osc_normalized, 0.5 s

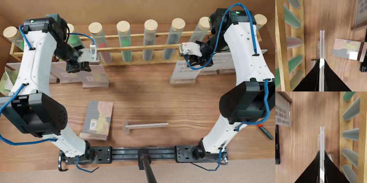R 374 -205 194, -7 36 -93, 100 2 -7, 6. L 357 232 199, -3 -33 -94, -100 -5 4, 6. Camera 62 27 786, 31 -1 -95, -2 -100 0

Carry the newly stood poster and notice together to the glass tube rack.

[0.003, 0.003, -0.003, 0.005, -0.003, 0.003, 1.00, 0.005, 0.000, -0.002, -0.007, -0.006, 0.006, 1.00]
